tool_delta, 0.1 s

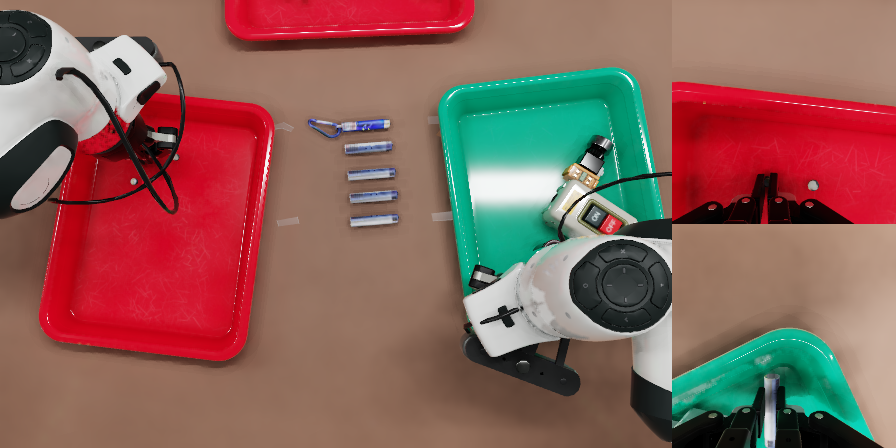R 203 844 25, 0 100 0, -94 0 35, 13. L -270 848 211, 1 100 0, 100 -1 1, 8. Camera 865, -2 99 14, 100 2 0

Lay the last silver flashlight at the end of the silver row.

R500500466500500501488 L498499498500500500494
